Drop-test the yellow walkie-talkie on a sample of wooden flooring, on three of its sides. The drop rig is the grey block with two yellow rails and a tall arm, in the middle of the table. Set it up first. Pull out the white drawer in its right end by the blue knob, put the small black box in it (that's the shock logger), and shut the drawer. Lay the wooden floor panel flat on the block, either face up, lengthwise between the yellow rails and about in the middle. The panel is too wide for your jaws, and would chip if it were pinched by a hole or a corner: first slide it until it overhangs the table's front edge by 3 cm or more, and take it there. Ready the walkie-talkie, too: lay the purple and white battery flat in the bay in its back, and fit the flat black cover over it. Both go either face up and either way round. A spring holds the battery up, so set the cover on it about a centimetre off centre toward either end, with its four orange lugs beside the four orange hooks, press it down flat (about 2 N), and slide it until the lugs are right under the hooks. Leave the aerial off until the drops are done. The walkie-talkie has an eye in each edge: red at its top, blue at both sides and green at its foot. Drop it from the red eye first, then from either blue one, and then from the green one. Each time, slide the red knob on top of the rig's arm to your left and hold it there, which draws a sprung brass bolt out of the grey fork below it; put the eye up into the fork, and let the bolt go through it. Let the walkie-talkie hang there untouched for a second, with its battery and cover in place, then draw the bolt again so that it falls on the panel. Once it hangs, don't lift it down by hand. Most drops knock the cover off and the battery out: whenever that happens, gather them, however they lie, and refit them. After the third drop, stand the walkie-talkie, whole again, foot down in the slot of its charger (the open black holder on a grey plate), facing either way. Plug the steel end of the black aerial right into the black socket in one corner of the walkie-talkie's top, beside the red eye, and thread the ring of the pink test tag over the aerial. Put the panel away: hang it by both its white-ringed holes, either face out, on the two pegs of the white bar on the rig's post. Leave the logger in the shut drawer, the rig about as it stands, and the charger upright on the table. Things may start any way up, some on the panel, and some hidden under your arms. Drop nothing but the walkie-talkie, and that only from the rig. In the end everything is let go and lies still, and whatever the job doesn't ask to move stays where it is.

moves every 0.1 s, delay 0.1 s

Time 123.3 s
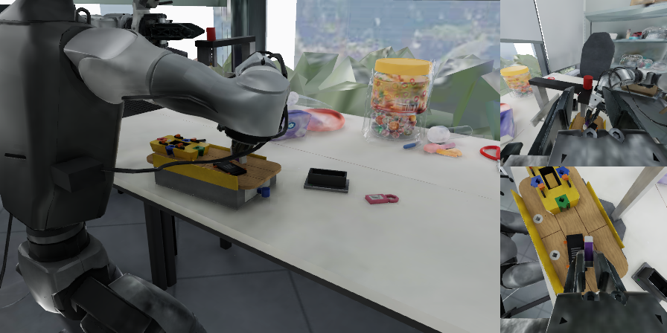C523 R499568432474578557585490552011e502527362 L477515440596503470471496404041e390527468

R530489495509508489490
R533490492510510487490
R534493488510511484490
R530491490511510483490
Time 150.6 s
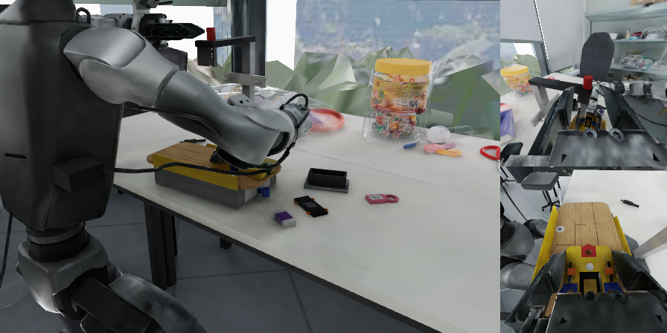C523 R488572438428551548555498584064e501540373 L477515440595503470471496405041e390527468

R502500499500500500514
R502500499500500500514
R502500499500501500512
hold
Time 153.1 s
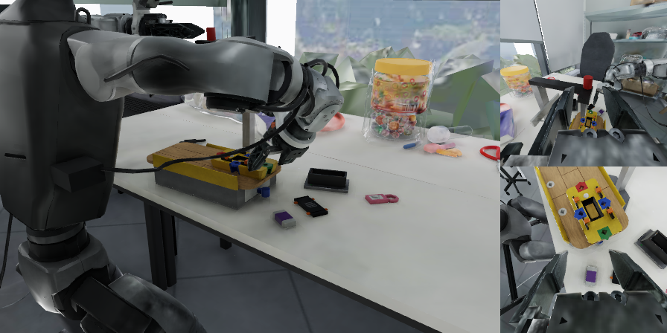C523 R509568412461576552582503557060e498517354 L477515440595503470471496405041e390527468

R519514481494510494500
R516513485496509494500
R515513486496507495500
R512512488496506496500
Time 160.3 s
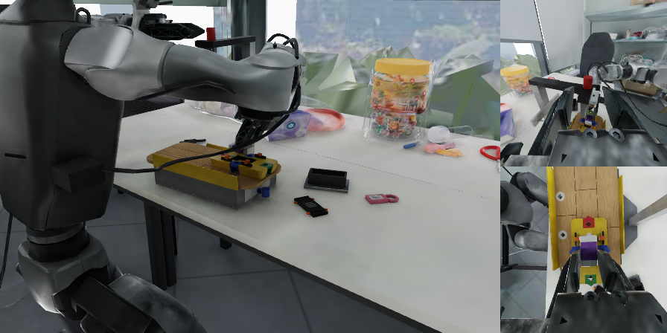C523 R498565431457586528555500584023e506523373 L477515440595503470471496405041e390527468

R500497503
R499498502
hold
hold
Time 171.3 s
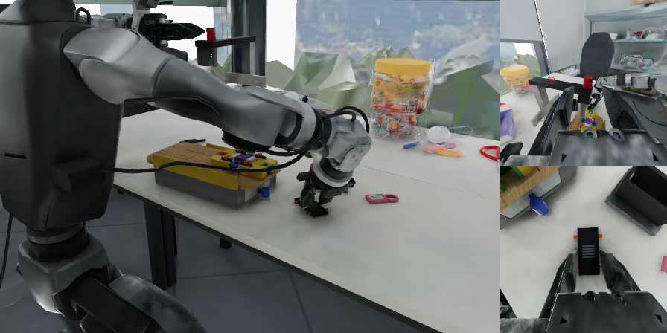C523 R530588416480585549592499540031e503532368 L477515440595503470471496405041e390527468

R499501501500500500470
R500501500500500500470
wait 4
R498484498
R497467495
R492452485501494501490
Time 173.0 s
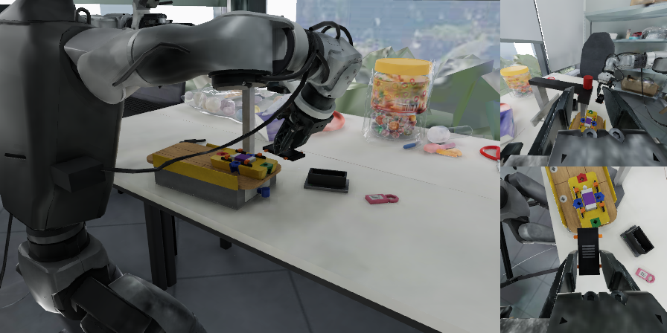C523 R515558410464584542573497568031e499511356 L477515440595503470471496405041e390527468

R479498516499491499490
R483503517498493498490
R485508523499494498490
R482510526499493499490
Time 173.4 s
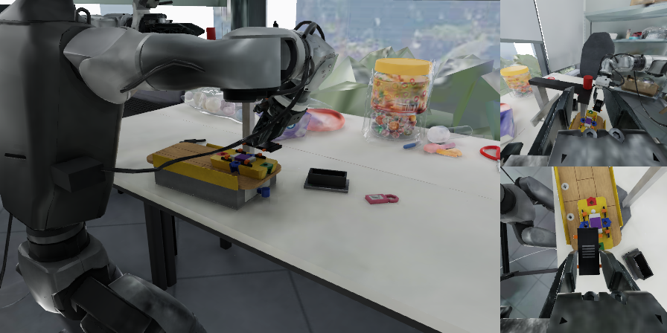C523 R505558419459583537564497577031e501516360 L477515440595503470471496405041e390527468

R487511520498495499490
R491509516498497498490
R494507513499498498490
R495505511499498498490
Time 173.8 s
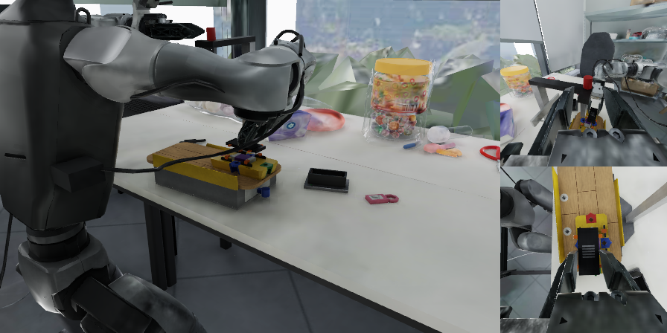C523 R499562427456583534558498581031e504522367 L477515440595503470471496405041e390527468

R496503509
R498502507500498499490
R498501506
R498501507
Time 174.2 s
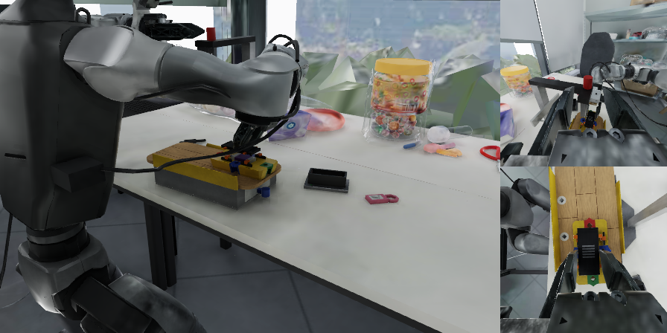C523 R497564430456584532556498583031e505524370 L477515440595503470471496405041e390527468

R499500507500499498490
R499500507e502496507
R501499505e501495504
hold
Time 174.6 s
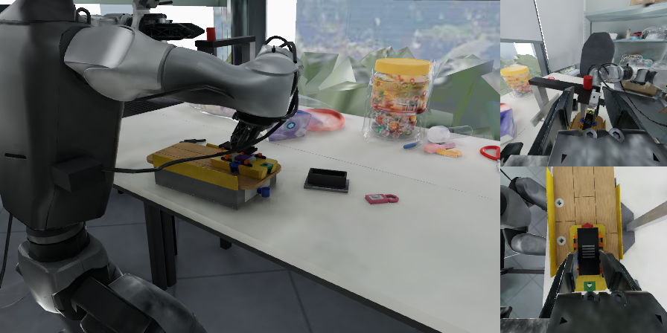C523 R496565433457584531555497584031e505525372 L477515440595503470471496405041e390527468

hold
R500497500
R501496501
R501496501
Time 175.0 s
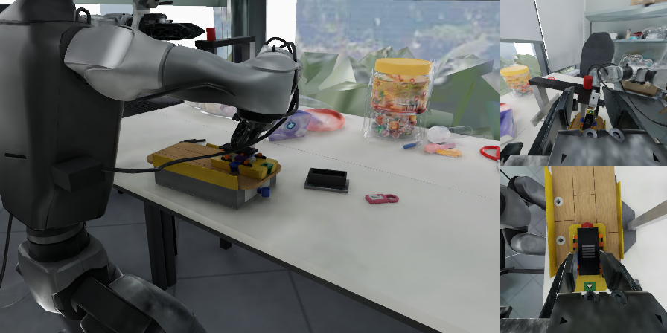C523 R496566433457585531555498583031e506524373 L477515440595503470471496405041e390527468

R501497501
hold
hold
hold
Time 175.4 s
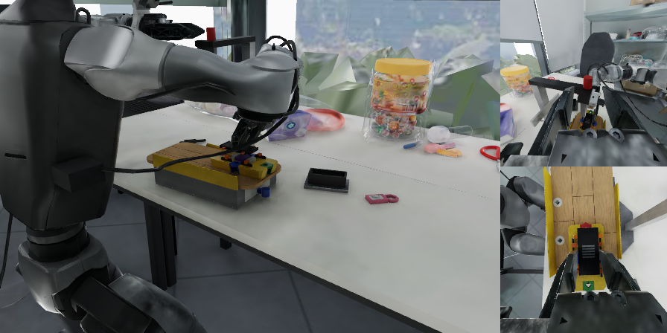C523 R496565433457585532555497583031e506524373 L477515440595503470471496405041e390527468

hold
R500503498500499501490
R501505497
R501505498
R501503499
R500503499
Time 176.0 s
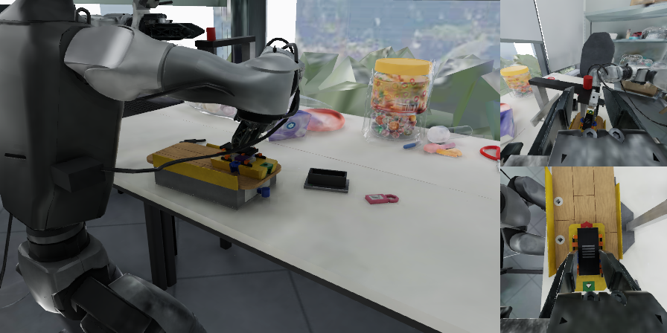C523 R496566433456584532555497584031e505524372 L477515440595503470471496405041e390527468

R500503499
R500503499
R500503499
R499502499
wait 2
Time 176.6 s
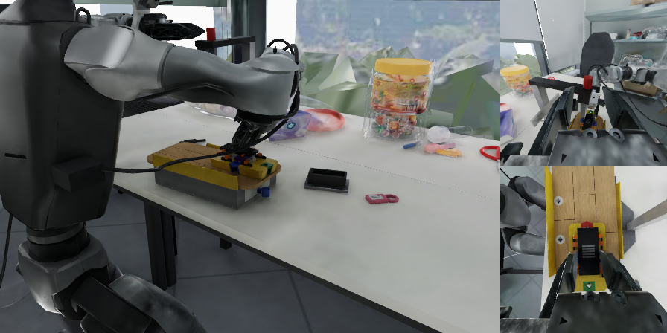C523 R496566432456584531555497584031e505525372 L477515440595503470471496405041e390527468

hold
R501503500
R501505500499500499490
R501506500
R500506500
R500506499499500500490
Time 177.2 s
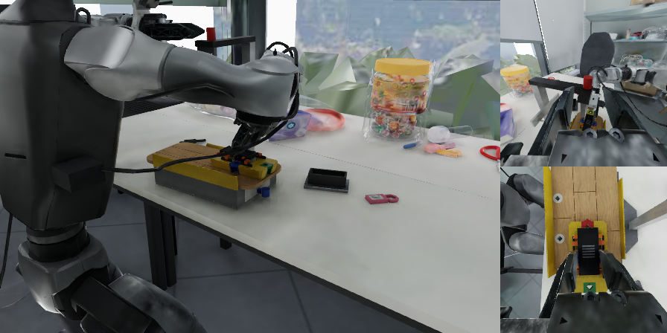C523 R496568432456584531555498584031e505525373 L477515440595503470471496405041e390527468

R500505499
R500505499
R500506499499501500490
R500505499
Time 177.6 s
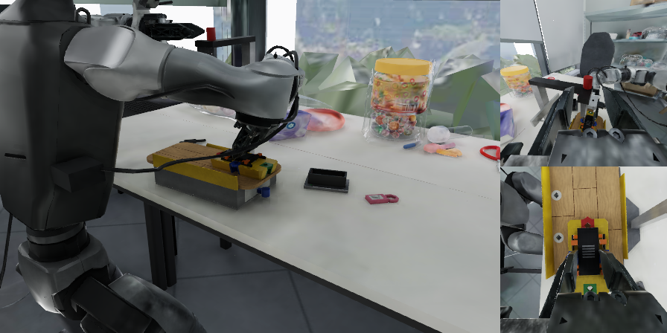C523 R497569432456585530555498584031e505526373 L477515440595503470471496405041e390527468

R500503499
R500502498
R500502498
R500502499
R500502499
R500502499
R500502499
R500502499
R500502499
R500502499
R500502499
R500502499
R502502498
R503502497
R505502496
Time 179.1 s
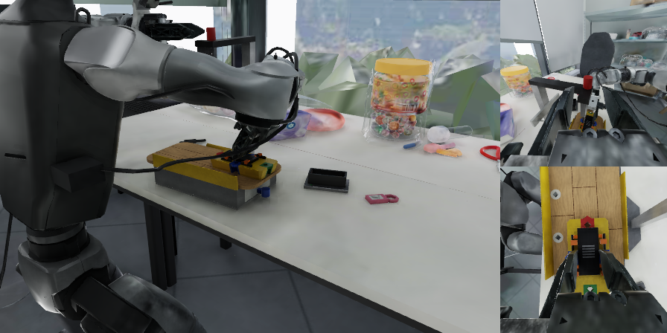C523 R497570432456585530555498584031e505526373 L477515440595503470471496405041e390527468

R505502495
R507502494
R508502494498502499490
R506502495
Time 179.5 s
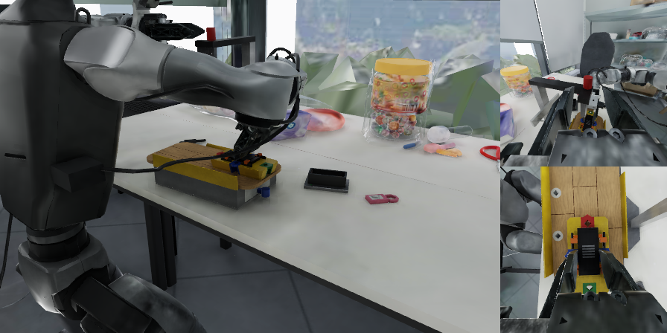C523 R497570432456584531554497584031e505526372 L477515440595503470471496405041e390527468

R504502496
R503502497
R503502496
R503502496
R503502497
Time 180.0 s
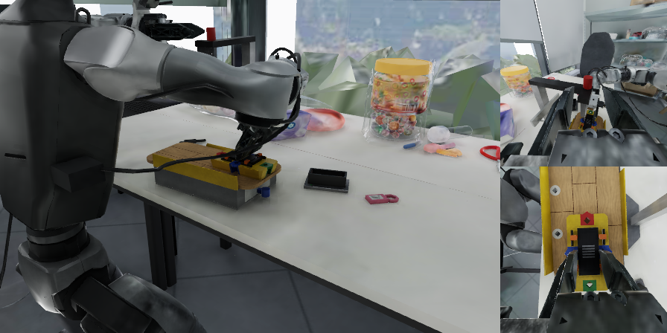C523 R498570431457585531555498584031e505525372 L477515440595503470471496405041e390527468

R502502497
R502502497
R502502497
R502502498
R502502498
R502502498
R502502498
R502502498
R502502498
R502502498
R501502499
hold
R501502499499500500514
R501502499499500500509
R500501500499500500506
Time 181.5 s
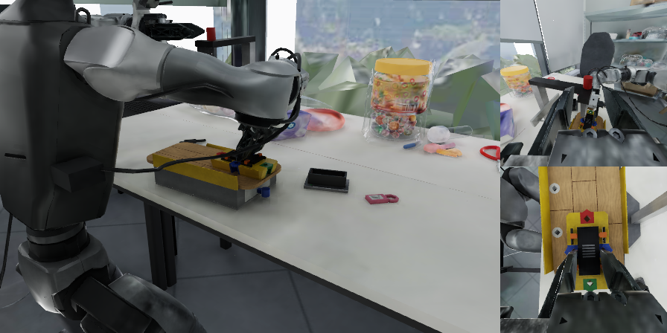C523 R499570431457585531556498583036e505525372 L477515440595503470471496405041e390527468

R498501499
R498501499
R498501500
R498494500
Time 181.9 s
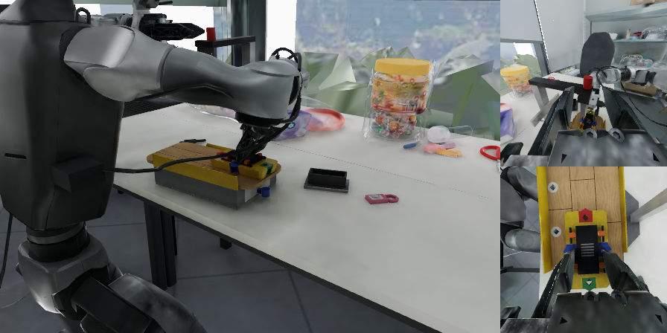C523 R499570431458585531556498583039e505525372 L477515440595503470471496405041e390527468

R498488500
R498488500
R498490503
R497492505503498501500
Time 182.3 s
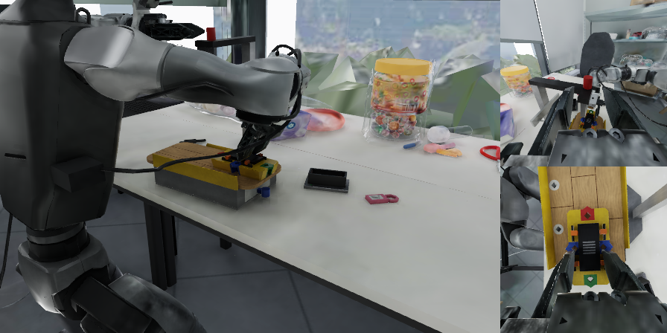C523 R500569430459587528557501582039e505525372 L477515440595503470471496405041e390527468

R497492506504498501500
R497492506504498500500
R498492506504498500500
R498493505503498500500
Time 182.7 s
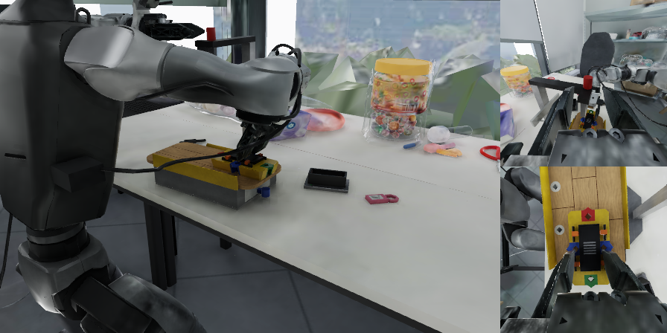C523 R499569430458586528557501582039e505524372 L477515440595503470471496405041e390527468

R499495504
R499498502
hold
hold
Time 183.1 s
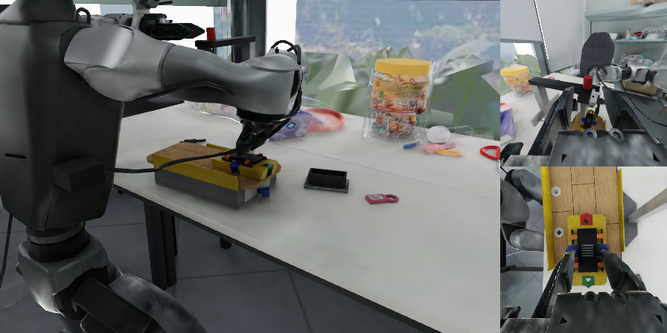C523 R499567431458586530556499583039e505524372 L477515440595503470471496405041e390527468

hold
R501493500498500497506
R502486499496500494506
R503491496492500488517
R505501493488501485514
R506506493486501483520
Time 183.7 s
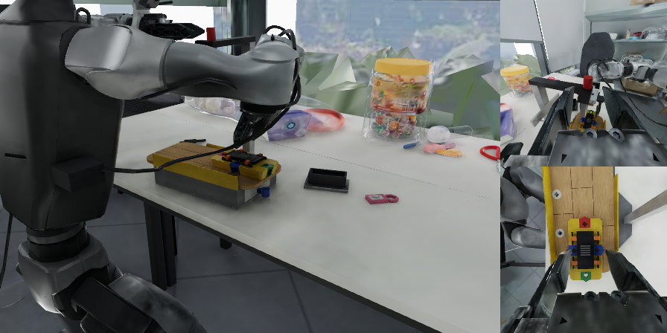C523 R499563431465590526555497584054e506521374 L477515440595503470471496405041e390527468

R507507493486501482514
R508507493486501482518
R508507493486501481512e500485519
R508506493487502481510e499483521
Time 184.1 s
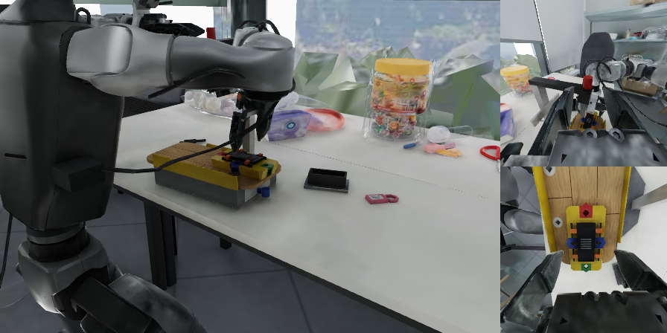C523 R500563431484598512554498584078e506518381 L477515440595503470471496405041e390527468

R508508490486502482505
R508510490486502482500
R510507492486501481500
R508504494491502487500
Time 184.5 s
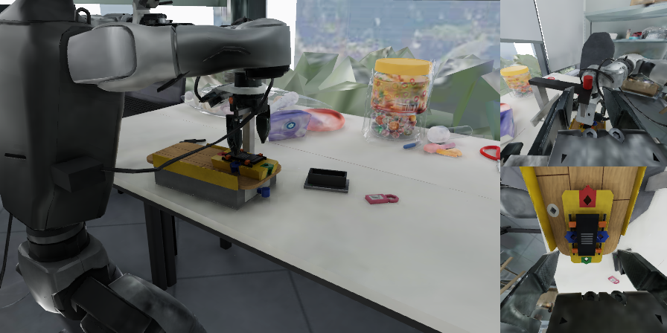C523 R502565429506600497553499585085e506514388 L477515440595503470471496405041e390527468

R507503495496502493500e498493507
R505501497499502497500e499494501
R503501498
R502501498
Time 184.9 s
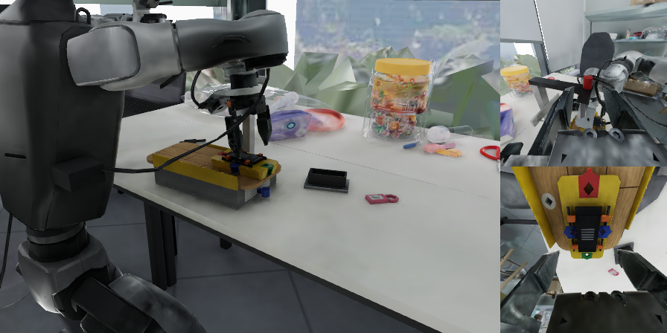C523 R503565428513599491554500584085e505511392 L477515440595503470471496405041e390527468

R502500500
R502500500
hold
hold
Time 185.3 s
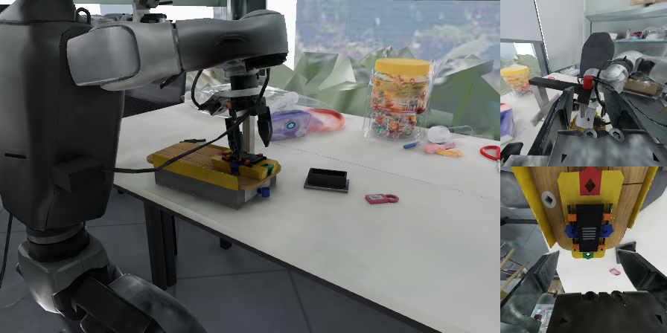C523 R503566428514599491555500584085e505511392 L477515440595503470471496405041e390527468

hold
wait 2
R501508500
R501514499501500500500
R502516499
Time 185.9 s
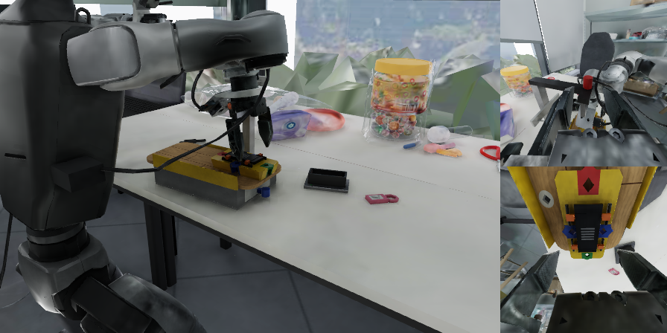C523 R503567428514599491554500584085e505512392 L477515440595503470471496405041e390527468

R502512499
R501509501502501500500
R500508500
R500508500e500500501
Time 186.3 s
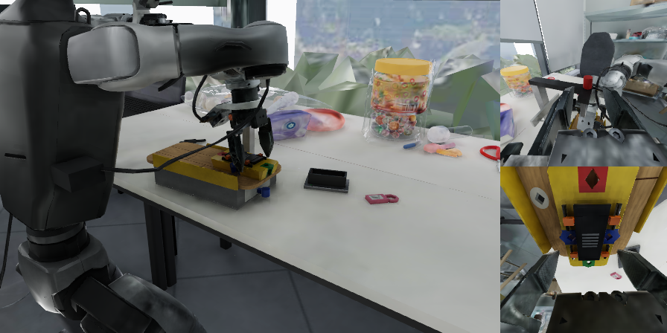C523 R504572427514599492555499584085e505515392 L477515440595503470471496405041e390527468

R501508500e500500502
R499510498
R500509498
R499506498
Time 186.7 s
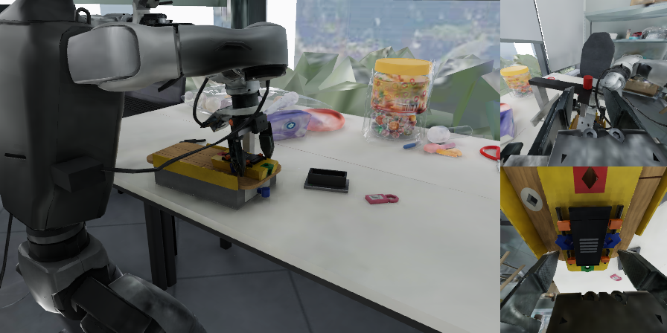C523 R504574428515599494554497584085e505515392 L477515440595503470471496405041e390527468

R500503498
R499502498499500501460
R499502498499500501460
R499501498499500501460
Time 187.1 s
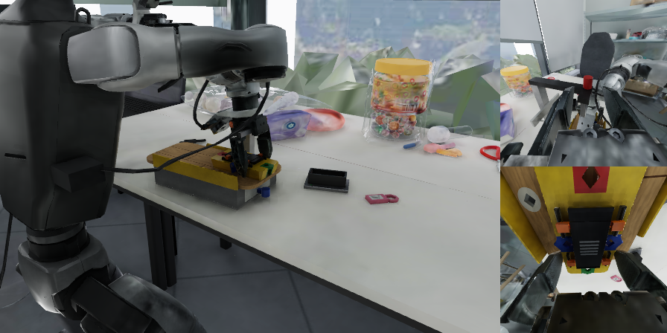C523 R504574428515599493554497584068e505516392 L477515440595503470471496405041e390527468

R499501498499500501460
R500501498499501501460
R500501498499501501460
hold
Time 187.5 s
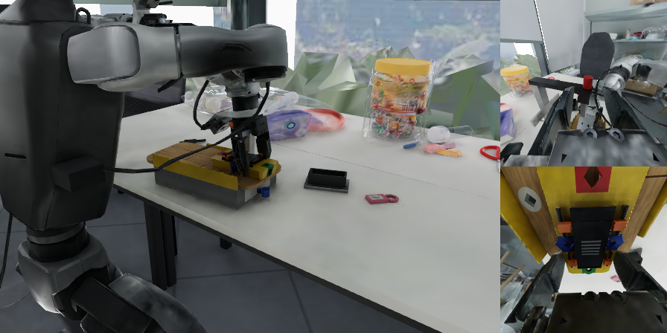C523 R504574428515599493554498584064e505516392 L477515440595503470471496405041e390527468

hold
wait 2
R500494500500500500490
R499487501501499500490
R498480502
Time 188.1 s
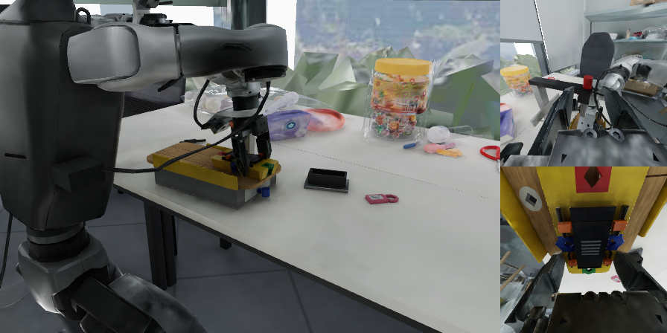C523 R504574427514599493555498584064e505515392 L477515440595503470471496405041e390527468

R498477504503498500490
R496480506509494501490
R495484508515490501490
R492485512520486502490
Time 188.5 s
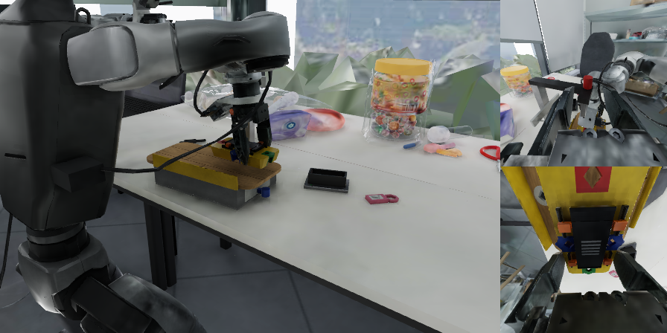C523 R504568427513599498553495585064e505512388 L477515440595503470471496405041e390527468

R490485515521485502490
R489484516522485501490
R489484517522484501490
R489484516522484501490
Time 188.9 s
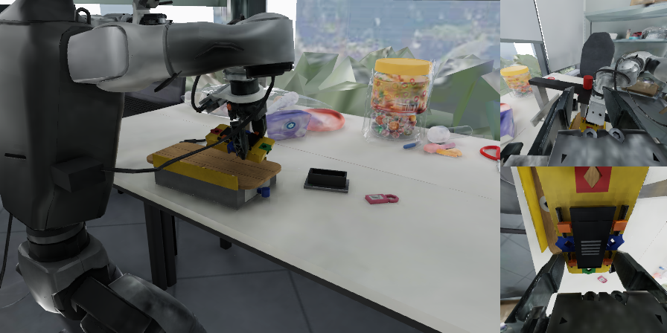C523 R502564429509597521541477588064e506512378 L477515440595503470471496405041e390527468

R489483517522484501490
R488483516521484501490
R488482516522484501490
R488483515522485502490
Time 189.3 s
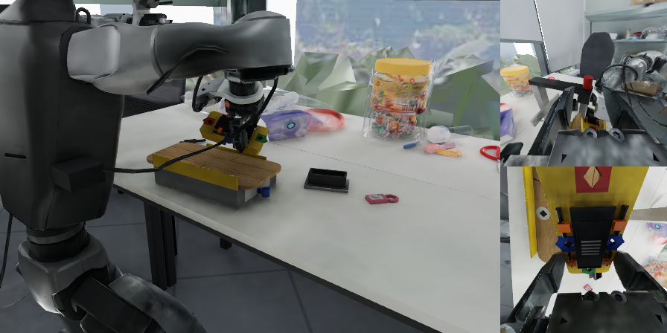C523 R499560433502590544528457586064e504511368 L477515440595503470471496405041e390527468

R488483515522485502490
R488483515522484502490
R490482514522485501490
R490482513521485501490
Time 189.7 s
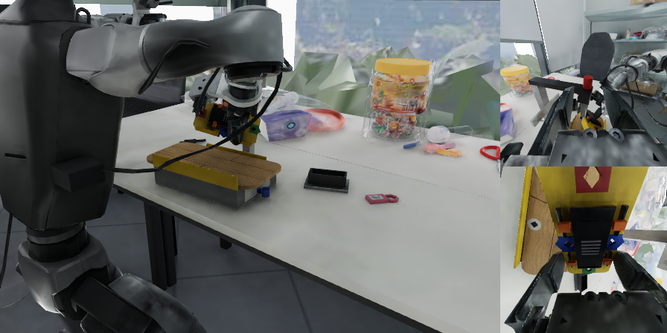C523 R496556436490576564516438577064e502510362 L477515440595503470471496405041e390527468

R490483512521486501490
R491484511521486502490
R491484510521486502490
R491484510521486502490
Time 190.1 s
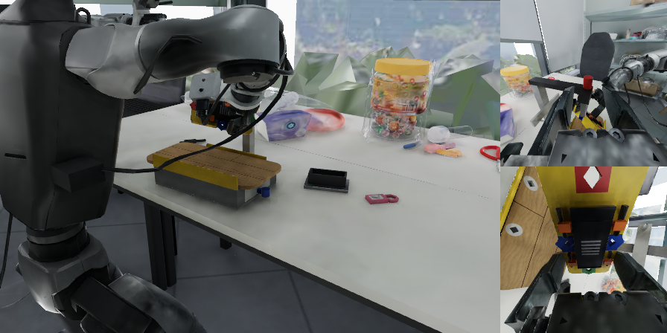C523 R493551439477559578506421561064e501510360 L477515440595503470471496405041e390527468

R490484509521486502490
R491484509520487502490
R491484508520487502490
R491483508521487502490
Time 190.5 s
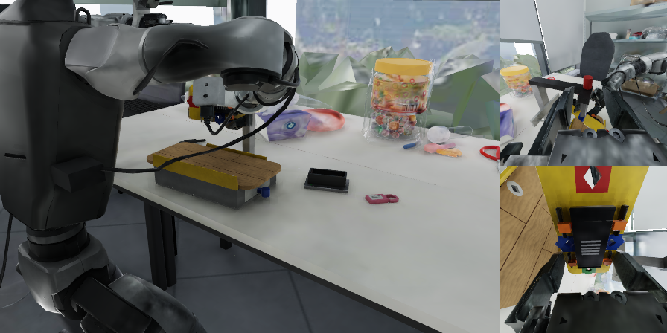C523 R490547442462539584499409542064e502513362 L477515440595503470471496405041e390527468

R492482508521487502490
R492481508521487502490
R493481508521487502490
R493481508521487502490
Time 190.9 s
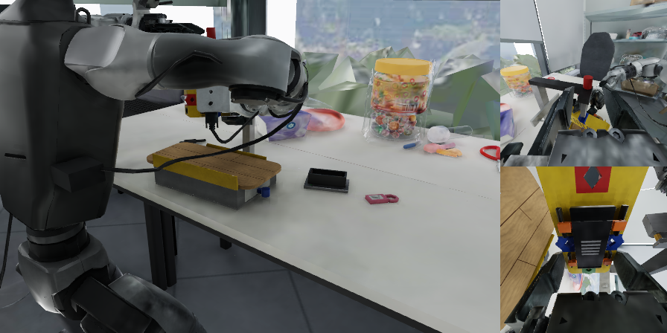C523 R487543445448518583497402520064e504518366 L477515440595503470471496405041e390527468

R494481507521487503490
R497485504514492502490
R500489502508497501490
R501489501505500501490
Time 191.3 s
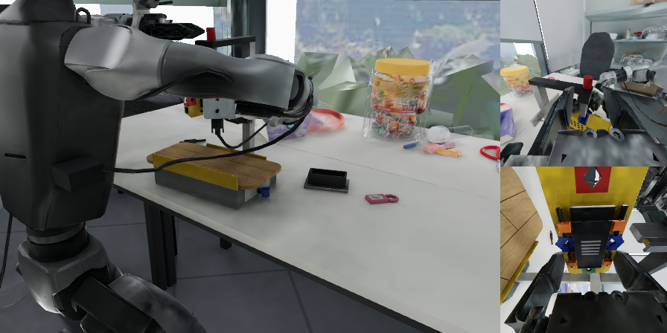C523 R485541446437503578498400502064e505523372 L477515440595503470471496405041e390527468

R500489501504500501490
R500491501503500501490
R500491501503500501490
R499492501503500501490
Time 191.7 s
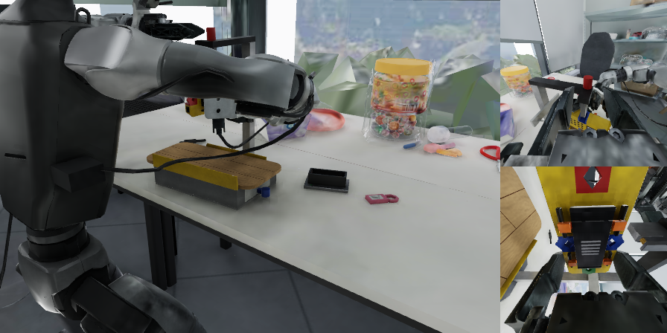C523 R485540446437502578497400501064e505523372 L477515440595503470471496405041e390527468

R499493501
R500496501
R501498501
hold
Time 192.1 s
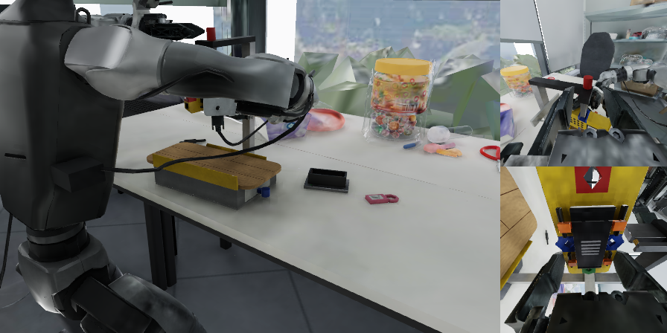C523 R485539446437500578498400498064e505523372 L477515440595503470471496405041e391527468

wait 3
R500498500500499502490 L507499498500501501491
R500496499501499504490 L513498496500501501491
R499497499501498504490 L511501497500501501494
R499499499 L511504499500500502488
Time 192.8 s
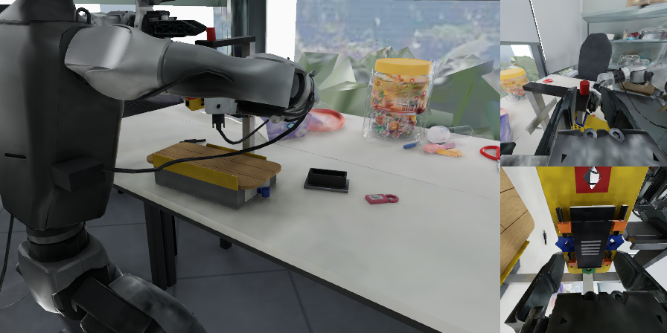C523 R485537447437498578500400497064e506523372 L479514438595502468468497405034e394527469

R498501499 L512502498500500501489
R498501499 L513501497500500501494
R498501499 L508502499
R498501499 L503501500501500501489
